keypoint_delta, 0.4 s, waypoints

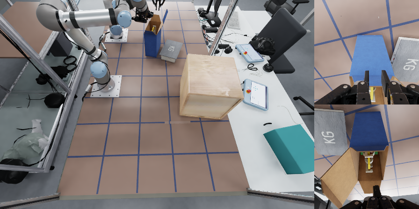R -69 581 1101, 15 77 63, -97 0 23, 0. L 17 666 1424, -8 93 -37, 97 -1 -23, 23. Camera 993, 2 87 49, 100 -2 0

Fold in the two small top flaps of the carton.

R505532498495520475495520475 L500502500495501500504500498
